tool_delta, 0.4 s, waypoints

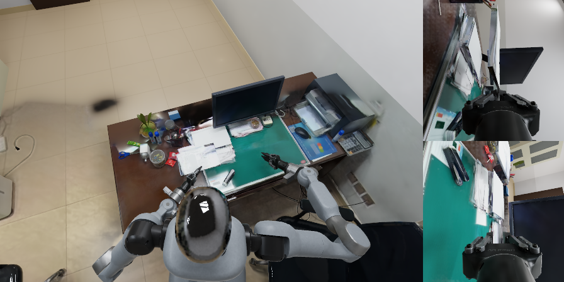R 316 1186 620, -63 40 67, -14 -90 40, 22. L -58 1192 539, 57 2 82, -1 -100 4, 6. Camera 1357, 0 86 52, 100 0 0

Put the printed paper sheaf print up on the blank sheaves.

R500500500500500500501 L453500645501505498494
